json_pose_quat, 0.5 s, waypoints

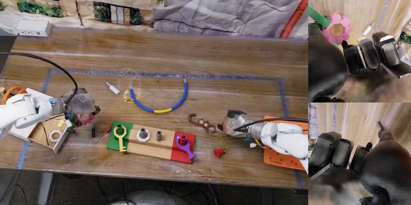R 533 -296 54, 46 -20 -87, -40 -92 0, 27, tips -1 -143 243, -1 -180 244, 9 -146 145, 33 -145 138, 48 -147 128. L 491 257 129, 17 20 -97, 76 -65 0, 50, tips -41 140 234, -41 202 233, -13 155 133, 7 158 128, 24 168 121. Camera -8 -32 1105, 51 4 -86, 8 -100 0
{"right": {"position": [0.533, -0.296, 0.054], "rotation": [0.051, 0.947, -0.196, 0.251], "gripper": 0.027, "thumb": [-0.001, -0.143, 0.243], "index": [-0.001, -0.180, 0.244], "middle": [0.009, -0.146, 0.145], "ring": [0.033, -0.145, 0.138], "little": [0.048, -0.147, 0.128]}, "left": {"position": [0.491, 0.257, 0.129], "rotation": [0.054, -0.900, -0.416, -0.117], "gripper": 0.050, "thumb": [-0.041, 0.140, 0.234], "index": [-0.041, 0.202, 0.233], "middle": [-0.013, 0.155, 0.133], "ring": [0.007, 0.158, 0.128], "little": [0.024, 0.168, 0.121]}}

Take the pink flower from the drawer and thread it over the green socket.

{"right": {"rotation": [0.052, 0.946, -0.196, 0.252], "gripper": 0.029, "thumb": [0.000, -0.143, 0.243], "index": [-0.001, -0.180, 0.243]}, "left": {"position": [0.473, 0.149, 0.133], "rotation": [0.033, -0.953, -0.275, -0.122], "gripper": 0.004}}
